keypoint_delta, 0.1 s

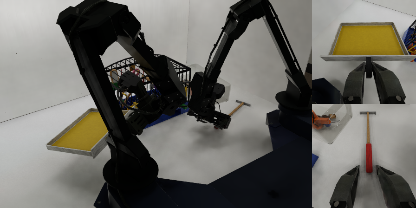R 217 645 985, 46 67 58, 79 0 -61, 37. L -89 499 727, -67 68 30, 40 0 92, 12. Camera 668, 0 50 87, 100 0 0

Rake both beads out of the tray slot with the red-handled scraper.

R504506504501500502507499495 L500500500495500489505500511
